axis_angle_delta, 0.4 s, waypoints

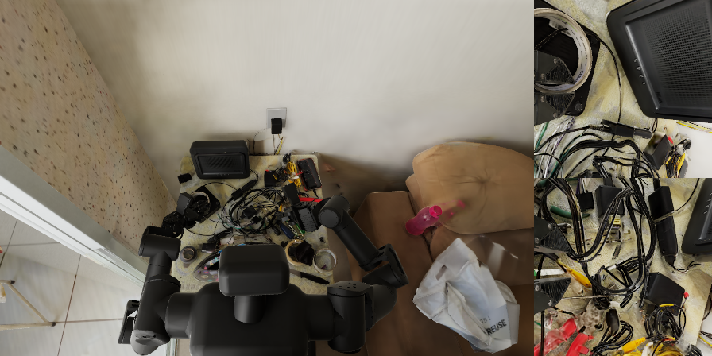R 447 -93 52, 41 35 -84, 53 -84 -9, 30. L 469 231 51, 68 -40 -61, -51 -86 0, 11. Camera -87 -43 1302, 48 2 -87, 3 -100 0

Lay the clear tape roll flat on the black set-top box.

right position: -0.1 0.0 0.0; rotation: 0.99 -0.10 0.01 0.3; gripper: 3.0
left position: 0.0 -0.1 -0.8; rotation: -0.18 0.96 0.19 0.2; gripper: 0.0
